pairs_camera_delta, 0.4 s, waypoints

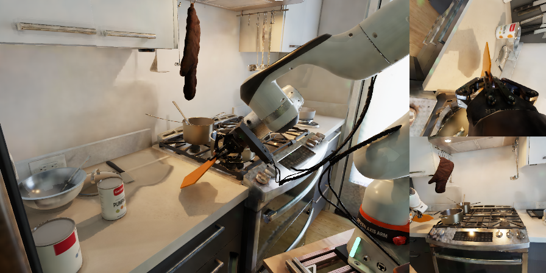R 31 79 835, -72 61 32, -68 -72 -16, 6. Camera 481, 1 -95 -33

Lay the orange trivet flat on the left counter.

position x=-23 y=+12 z=+3 rotation rx=-0.3 ry=-1.6 rz=+1.2 grip=-4
